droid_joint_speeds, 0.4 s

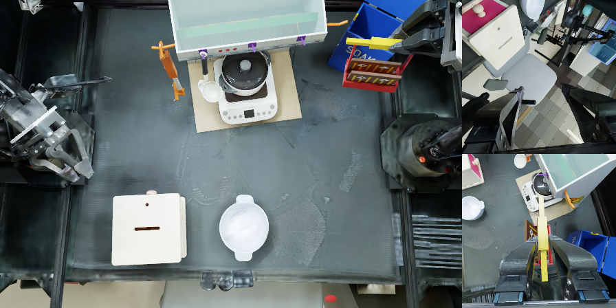R joints -56 -41 19 28 83 -38, 120 -260 355, 9 61 -78, 98 -20 -4, 14. L joints 19 -56 46 -50 73 -54, -102 270 307, -58 -60 -55, 2 -68 73, 54. Camera -177 14 870, 20 0 -98, 2 -100 0

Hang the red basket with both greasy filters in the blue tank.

[-0.73, 0.10, 0.07, 0.24, 0.08, -0.47, 1.00, 0.00, 0.00, 0.00, 0.00, 0.00, 0.00, 0.14]
